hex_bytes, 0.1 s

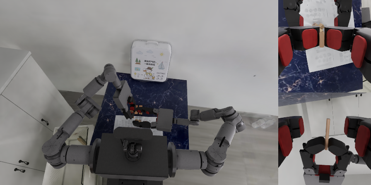R -15 1184 524, -97 15 19, -21 -13 -97, 106. L -39 1144 522, 30 92 -25, -26 -17 -95, 2. Camera 1333, 1 84 54, 100 -1 0

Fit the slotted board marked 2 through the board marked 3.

8037F883D800800800000800800800800800800FFF
